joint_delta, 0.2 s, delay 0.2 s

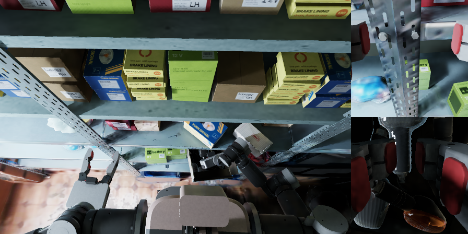R joints 144 -95 -134 -71 27 102 23, 345 -114 34, 22 5 -98, 35 -94 3, 35. L joints 158 23 -33 -127 115 89 -124, 289 408 365, 95 -6 -30, -8 -100 -5, 106. Camera 44 54 1397, 39 3 -92, 3 -100 -1

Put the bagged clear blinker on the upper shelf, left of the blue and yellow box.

R497505497498501494498499
